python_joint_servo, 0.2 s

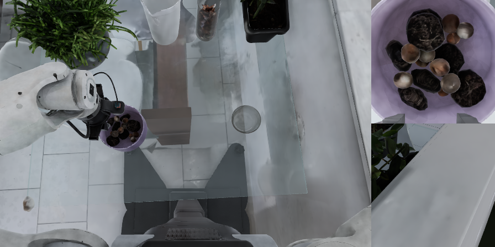R joints -13 -28 61 -45 10 37 80, 563 -500 409, 72 41 -56, 50 -87 1, 80. L joints 133 28 -124 -121 -32 43 -59, 324 249 176, 0 0 -100, -100 -1 0, 30. Camera 157 12 855, 22 0 -97, 0 -100 0
right.servo_j([-0.227, -0.493, 1.059, -0.791, 0.173, 0.646, 1.388])
right.gripper.move(0.080)
left.servo_j([2.325, 0.494, -2.158, -2.115, -0.561, 0.759, -1.024])
left.gripper.move(0.030)

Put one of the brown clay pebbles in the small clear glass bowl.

left.servo_j([2.340, 0.503, -2.165, -2.120, -0.569, 0.766, -1.012])
